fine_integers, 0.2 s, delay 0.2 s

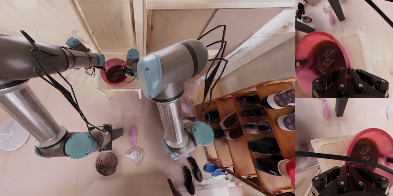R 530 108 488, 7 26 -96, 27 93 27, 7. L 591 330 490, -8 -26 -96, 26 93 -27, 7. Camera 77 -2 1320, 24 -6 -97, -9 -100 4
53011,10838,48753,4295,30499,4154,707,59126,32961,48974,-4210,-30426,4222,707

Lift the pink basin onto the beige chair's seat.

53024,10855,48123,4424,30469,4150,0,59336,33034,48525,-4205,-30471,4228,39
